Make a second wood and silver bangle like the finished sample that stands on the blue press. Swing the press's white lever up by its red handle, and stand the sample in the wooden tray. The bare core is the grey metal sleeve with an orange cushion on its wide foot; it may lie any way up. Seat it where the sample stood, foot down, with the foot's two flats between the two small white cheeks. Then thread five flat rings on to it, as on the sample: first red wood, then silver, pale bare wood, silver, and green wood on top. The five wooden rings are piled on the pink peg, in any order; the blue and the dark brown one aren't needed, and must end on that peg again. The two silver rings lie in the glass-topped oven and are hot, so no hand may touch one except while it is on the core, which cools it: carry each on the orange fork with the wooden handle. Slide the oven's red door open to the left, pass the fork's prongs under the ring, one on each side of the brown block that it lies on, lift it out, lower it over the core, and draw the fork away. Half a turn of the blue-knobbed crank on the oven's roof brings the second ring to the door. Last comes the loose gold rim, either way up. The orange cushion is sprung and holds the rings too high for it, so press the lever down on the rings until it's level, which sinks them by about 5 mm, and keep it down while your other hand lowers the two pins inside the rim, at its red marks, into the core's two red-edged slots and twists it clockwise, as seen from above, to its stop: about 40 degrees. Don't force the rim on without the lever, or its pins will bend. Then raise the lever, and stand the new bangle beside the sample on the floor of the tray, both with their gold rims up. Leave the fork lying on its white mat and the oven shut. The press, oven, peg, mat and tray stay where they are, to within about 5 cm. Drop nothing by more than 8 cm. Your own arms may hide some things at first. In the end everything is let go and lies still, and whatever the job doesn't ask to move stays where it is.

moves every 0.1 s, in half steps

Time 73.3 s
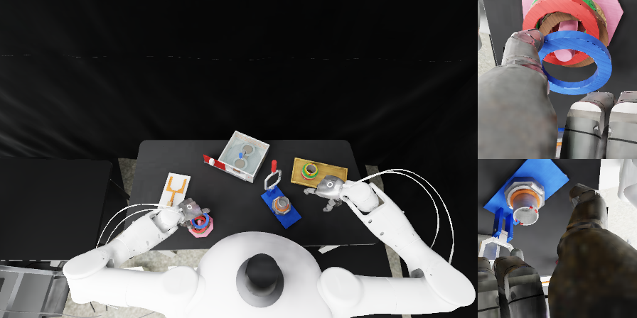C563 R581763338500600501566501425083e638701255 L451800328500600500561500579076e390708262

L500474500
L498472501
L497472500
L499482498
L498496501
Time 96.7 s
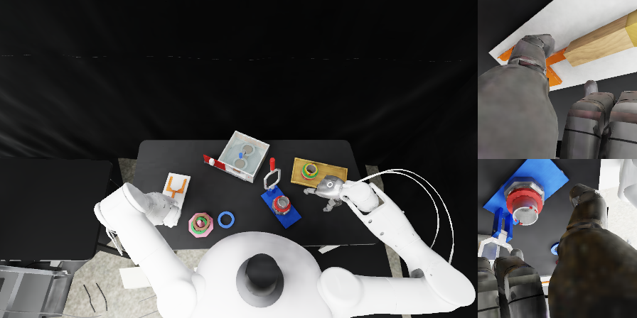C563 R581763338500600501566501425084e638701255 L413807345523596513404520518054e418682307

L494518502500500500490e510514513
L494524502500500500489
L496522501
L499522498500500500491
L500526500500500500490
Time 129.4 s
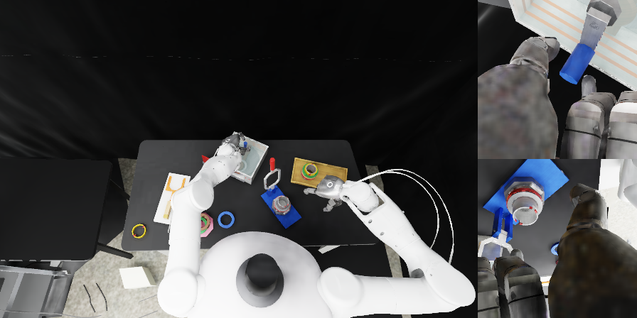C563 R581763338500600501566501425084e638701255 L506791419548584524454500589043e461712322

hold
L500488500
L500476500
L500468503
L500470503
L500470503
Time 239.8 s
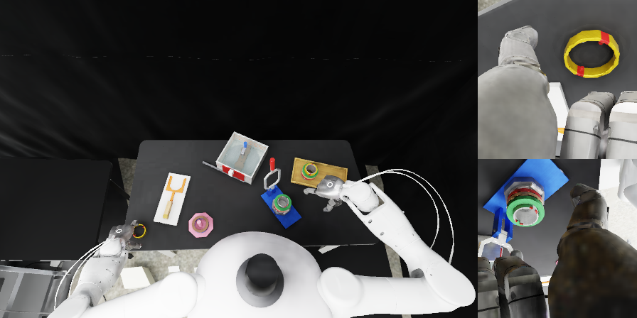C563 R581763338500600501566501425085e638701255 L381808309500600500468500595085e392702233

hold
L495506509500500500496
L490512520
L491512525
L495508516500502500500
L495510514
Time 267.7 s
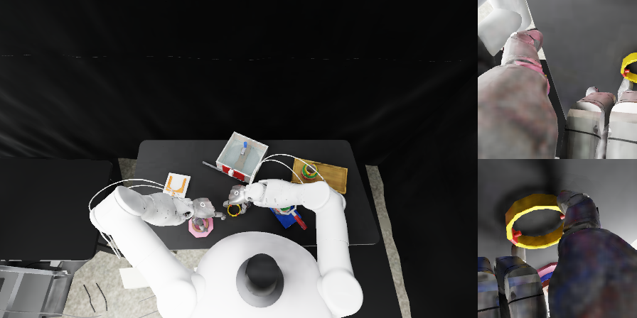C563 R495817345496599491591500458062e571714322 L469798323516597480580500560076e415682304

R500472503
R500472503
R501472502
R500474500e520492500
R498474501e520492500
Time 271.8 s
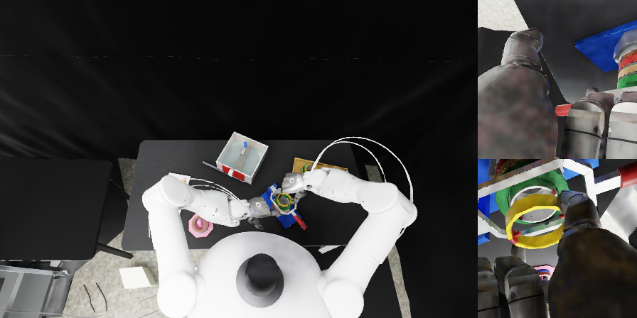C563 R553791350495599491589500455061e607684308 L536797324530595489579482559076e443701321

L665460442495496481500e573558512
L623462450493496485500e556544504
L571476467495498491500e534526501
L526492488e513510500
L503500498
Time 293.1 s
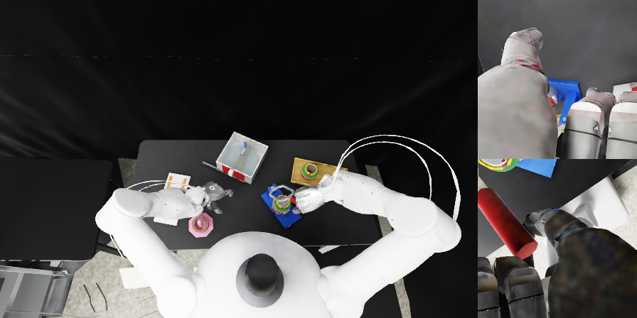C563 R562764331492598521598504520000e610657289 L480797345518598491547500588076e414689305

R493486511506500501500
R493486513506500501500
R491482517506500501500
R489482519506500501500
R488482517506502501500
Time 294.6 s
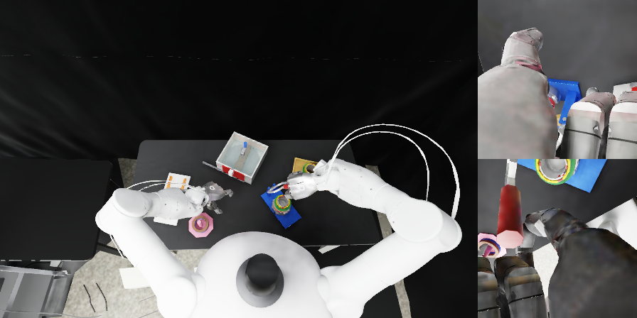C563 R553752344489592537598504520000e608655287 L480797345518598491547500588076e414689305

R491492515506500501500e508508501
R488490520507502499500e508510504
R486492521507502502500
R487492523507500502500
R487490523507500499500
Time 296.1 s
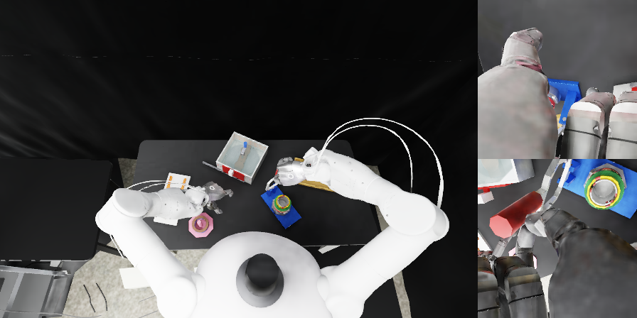C563 R542746360486584553598504520000e607659293 L480797345518598491547500588076e414689305

R488498520507502499500
R488500520506500501500
R489500519506500501500e500512510
R489500516506500501500e502510509
R493500513
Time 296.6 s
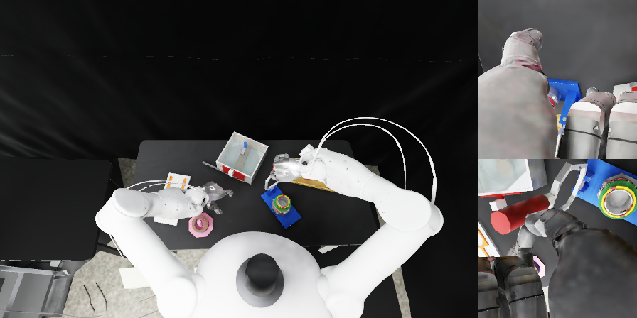C563 R539746365486581557598503520000e606661296 L480797345518598491547500588076e414689305

R493500513506500501500
R491500512
R493500511
R495500509503502500500
R500496500503500500521
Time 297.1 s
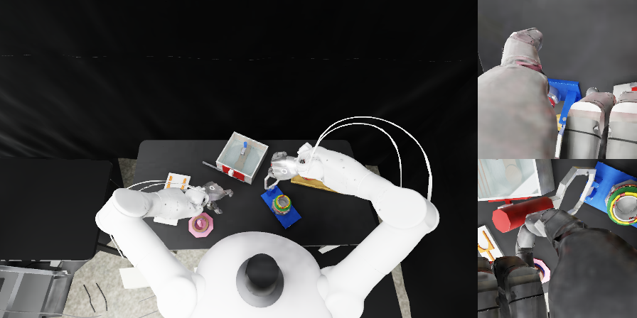C563 R537746368485579560598503519003e605661297 L480797345518598491547500588076e414689305

R505492494500500500521
R505490494500500500533
R505492494500500500524
R508492494500500500532e500488490
R505490494500500500523e500490490
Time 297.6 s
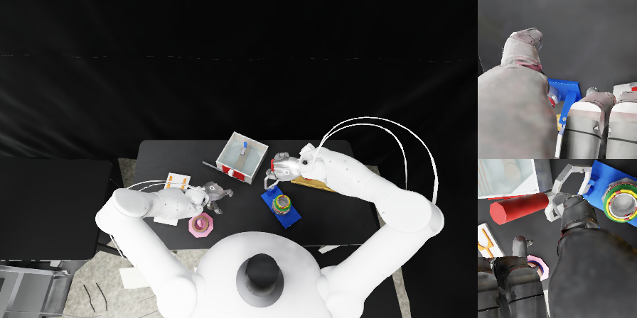C563 R538744366485579560598503520055e606659295 L480797345518598491547500588076e414689305

R502490493500500500531
R505492494500502500523
R505494496500502500510
hold
hold
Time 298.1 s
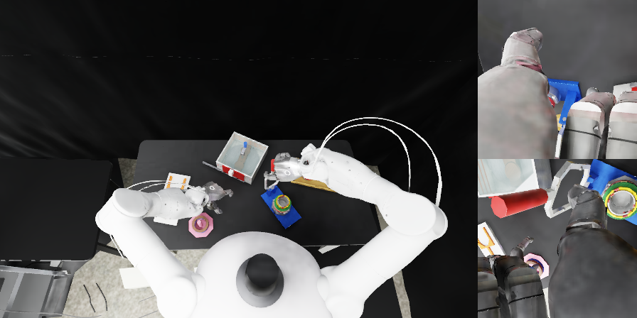C563 R539742365485579560598504519081e606659294 L480797345518598491547500588076e414689305

hold
R503508500497502500500e500502503
R505524496488512504500e499506508
R510546490477524510500e497512515
R515566486469534512500e496518521
R521580481463542511500e496524524
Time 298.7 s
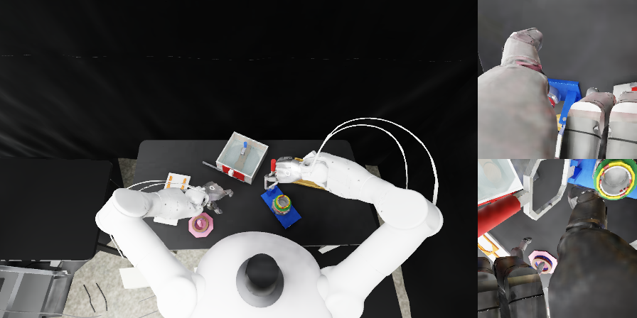C563 R542754362491588546599513496081e606662297 L480797345518598491547500588076e414689305

R526588475459548509500e495526526
R530592467455550507500e495528526
R532592463455550504500e494530525
R533584461461546502500e494528522
R529572462467538500500e496524518
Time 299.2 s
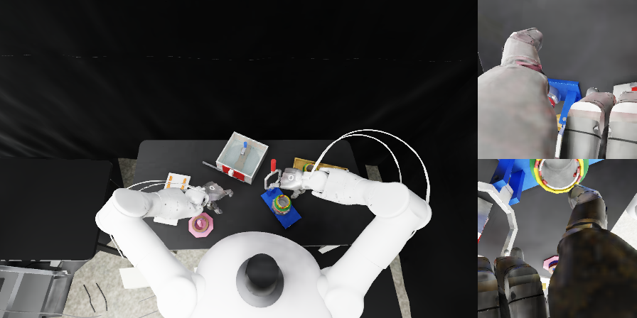C563 R550777353499599510585506448081e605669303 L480797345518598491547500588076e414689305

R522554470473530498500e495520514
R515530481486518498500e498510507
R505510494496506501500e500504503
hold
hold
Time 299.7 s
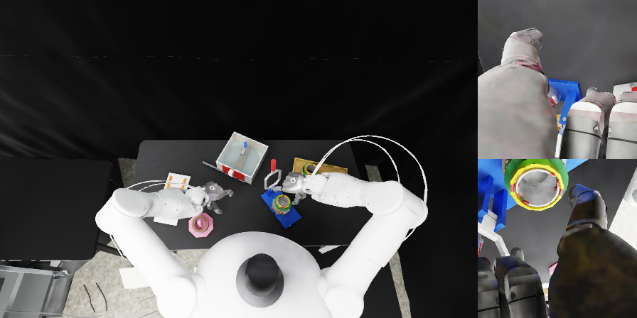C563 R553783350500600500578501438081e604672305 L480797345518598491547500588076e414689305

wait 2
R500512500
R500524500
R502528499
R500528500
R500526500
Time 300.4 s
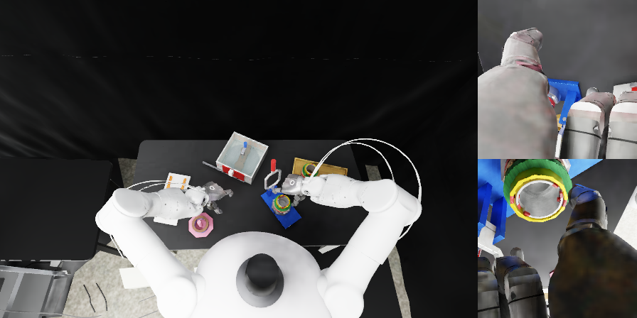C563 R553789350499600500578501438081e603676308 L480797345518598491547500588076e414689305

R500526500
R500528500
R500528497
R500522500
R500522500
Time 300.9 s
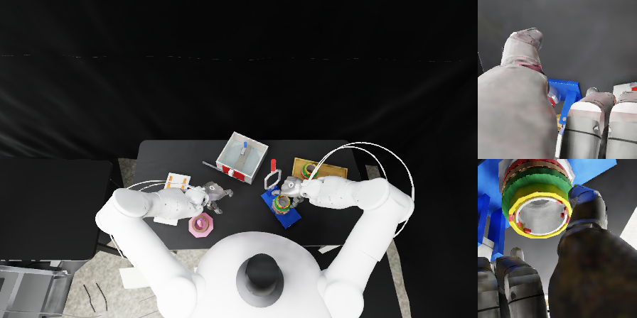C563 R553796350499600500578501438081e602680311 L480797345518598491547500588076e414689305

R500524500
R500520500
R500510500500498497486
R500502500502498499486
R500500500500500500494
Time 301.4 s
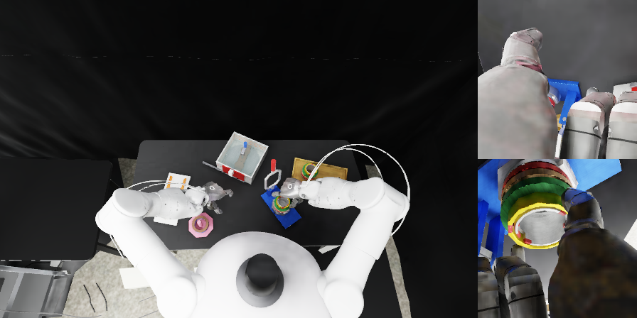C563 R553799350500600501579500439069e601683312 L480797345518598491547500588077e414689305

hold
hold
hold
R500500500500500500485
R500500500500500500485
R500500503500500500494
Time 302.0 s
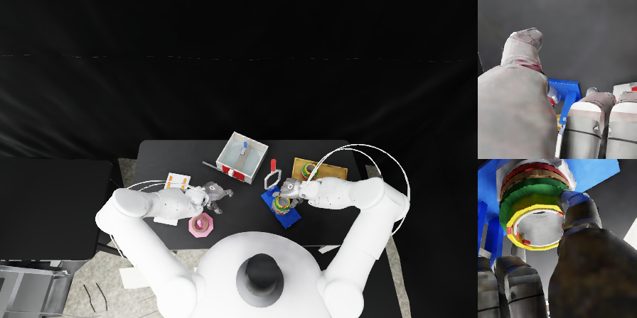C563 R553799350500600500579500439062e601683312 L480797345518598491547500588077e414689305

R501500502500500500494
R500500500500502500494
R498488501500502500504
R500476500
R501470502
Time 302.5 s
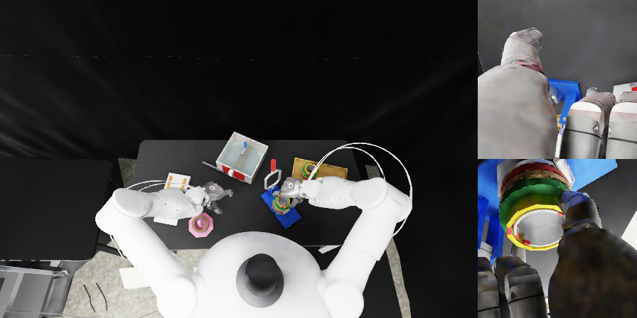C563 R553796350500600500579500438062e601680311 L480797345518598491547500588077e414689305

R501474502
R500476500
R500474500
R500472500
R500474500
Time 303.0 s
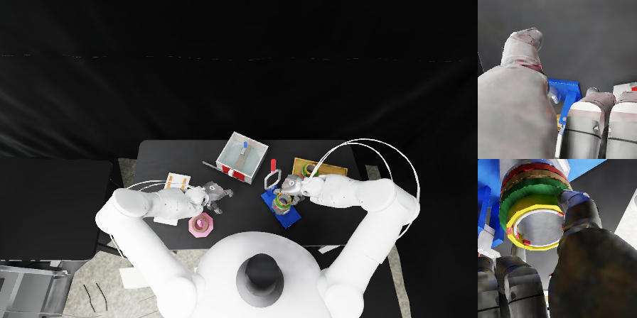C563 R553789350500600500579500438062e603676308 L480797345518598491547500588077e414689305

R500486500
hold
hold
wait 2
R517500515501504502500e509504495
R565500548503518500500e532516485
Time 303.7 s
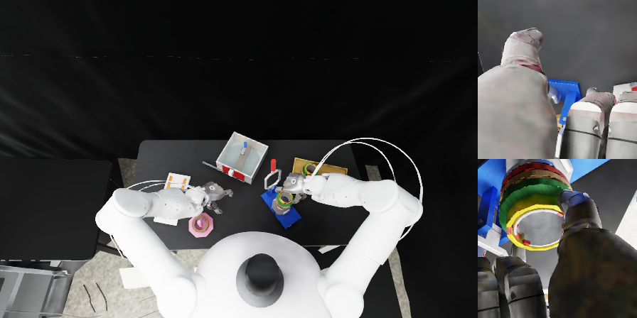C563 R557788353500600501576501435062e605676306 L480797345518598491547500588077e414689305

R623500577502536499500e553528471
R668500579500546500500e565536460
R685500559498546501500e564538455
R667502532497540502500e551532458
R608502512498526501500e532522473
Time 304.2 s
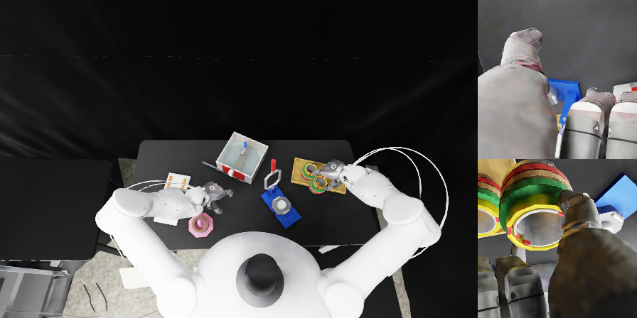C563 R599788368500600500547500412062e619684297 L480797345518598491547500588077e414689305

R541502501500510500500e511508489
R504500499
hold
hold
hold
R510504510500506500500e496504505
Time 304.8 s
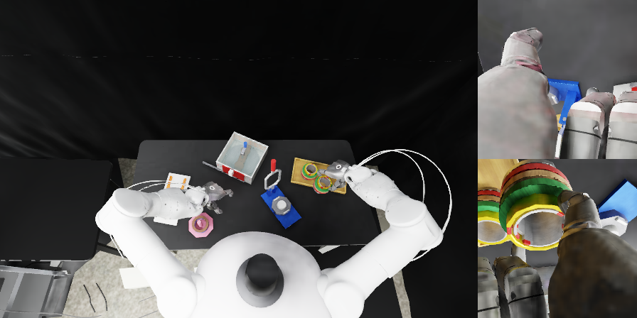C563 R602788369500600500544500410062e620685296 L480797345518598491547500588077e414689305

R534512534499520498500e491518517
R557522554499536498500e484532528
R568530561499544498500e480542533
R564532559498544501500e479548532
R551526546500538503500e483544524
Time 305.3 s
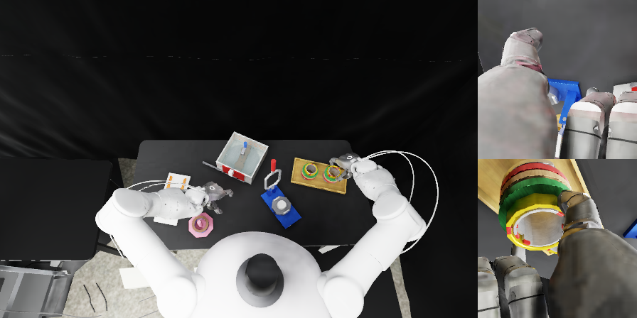C563 R618794384500600500509500400062e616693303 L480797345518598491547500588077e414689305

R530518525500522500500e490528513
R509508508500508500500e495510506
hold
hold
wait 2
R499512498
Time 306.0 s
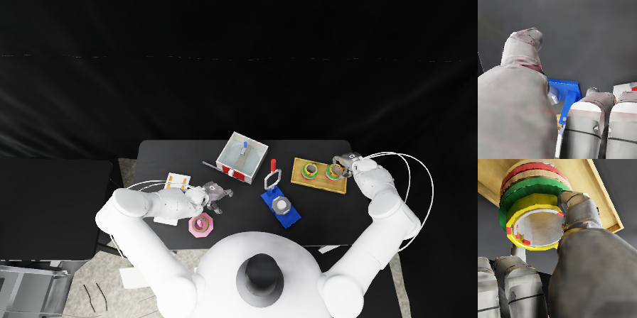C563 R621796386499600500502500400062e615697304 L480797345518598491547500588077e414689305

R498524497500498500500
R496526495
R498526497
R499528498
R499526498
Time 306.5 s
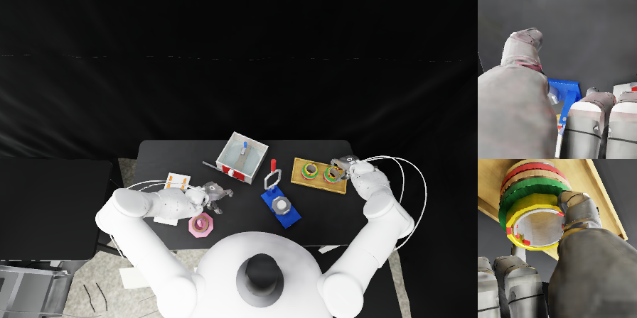C563 R620803385500600500503500400062e613702306 L480797345518598491547500588077e414689305

R499520498
R499514498
R500506500500500500514
R500502500500500500510
hold
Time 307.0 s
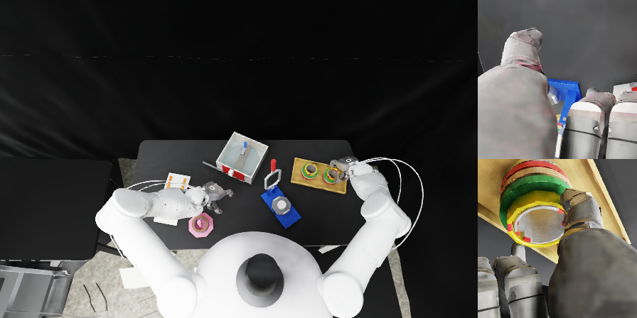C563 R620805385500600500503500400067e613704306 L480797345518598491547500588077e414689305

hold
hold
hold
R500500500500500500516
R500500500500500500516
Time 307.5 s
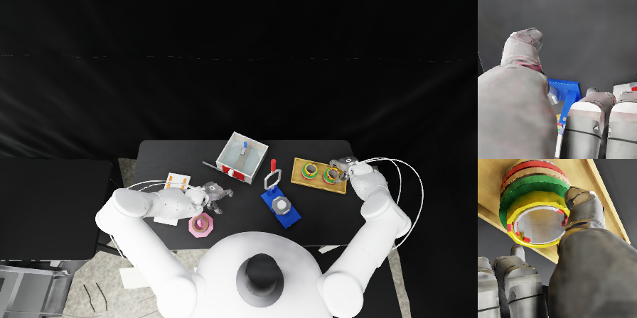C563 R620805385500600500503500400077e613704306 L480797345518598491547500588077e414689305

R500500500500500500508
hold
hold
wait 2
R499488498
R500476497
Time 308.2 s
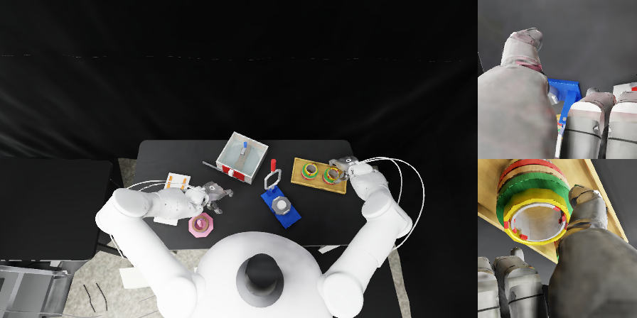C563 R620803385499600500503500400081e613702306 L480797345518598491547500588077e414689305

R504472499
R504472499
R504476499
R504478495
R507476489
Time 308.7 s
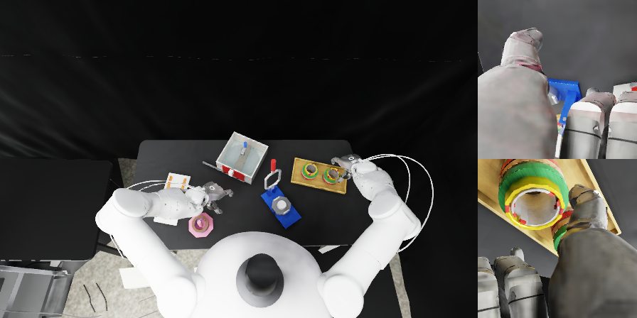C563 R620797384499600500503500400081e615696303 L480797345518598491547500588077e414689305

R510474490
R507474489
R505478491
R508478491
R509476488
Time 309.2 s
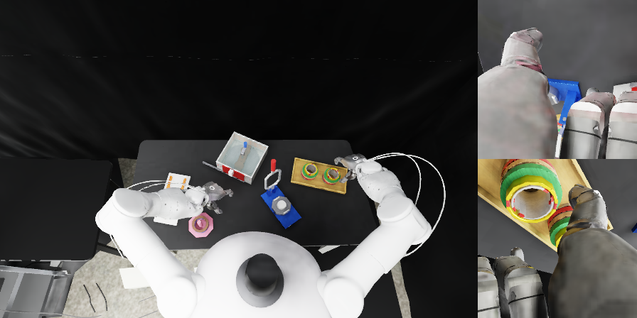C563 R622790381499600500503500400081e618691300 L480797345518598491547500588077e414689305

R509474488
R509474488
R508478491
R505490496
hold
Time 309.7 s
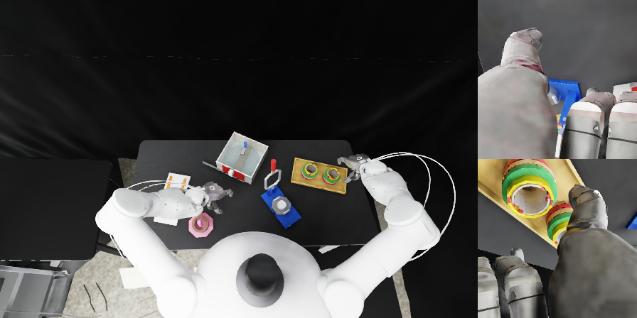C563 R623786379499600500503500400081e621687296 L480797345518598491547500588077e414689305

hold
hold
hold
hold
hold
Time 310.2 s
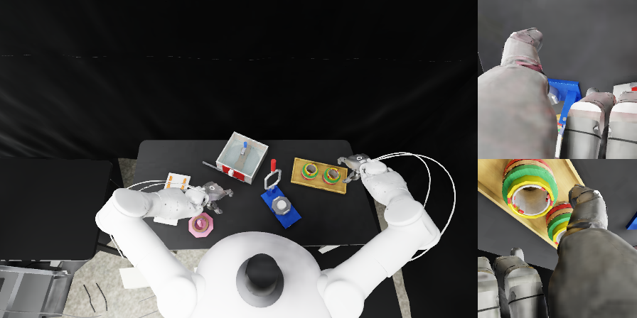C563 R623786379500600500503500400081e621687296 L480797345518598491547500588077e414689305

hold
hold
hold
hold
hold
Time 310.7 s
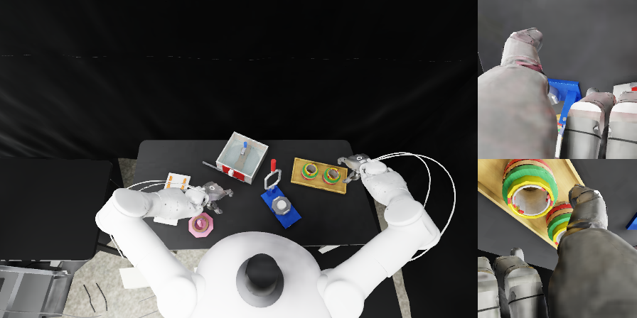C563 R623786379500600500503500400081e621687296 L480797345518598491547500588077e414689305

hold
hold
hold
hold
hold
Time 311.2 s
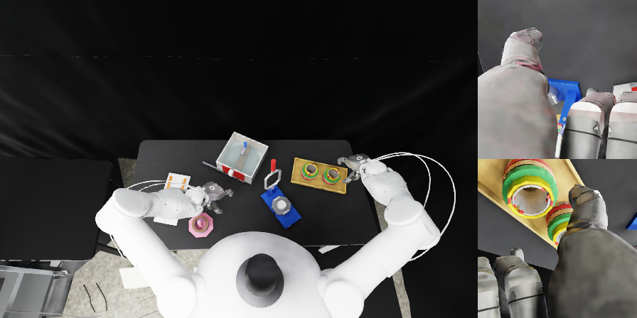C563 R623786379500600500503500400081e621687296 L480797345518598491547500588077e414689305

done
